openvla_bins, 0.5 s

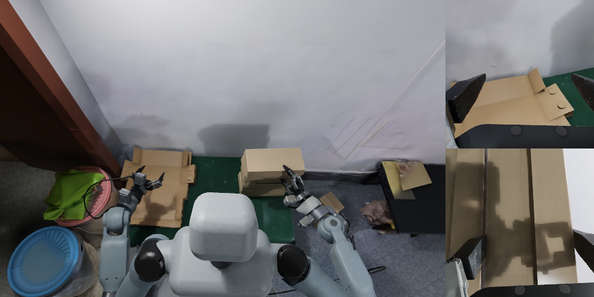R 255 97 1122, -53 -72 44, 1 -53 -85, 91. L -321 97 1221, 30 -61 73, 95 28 -16, 101. Camera 1606, 2 -53 -85

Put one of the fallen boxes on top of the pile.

128 131 134 128 128 128 213 128 128 128 128 128 128 255
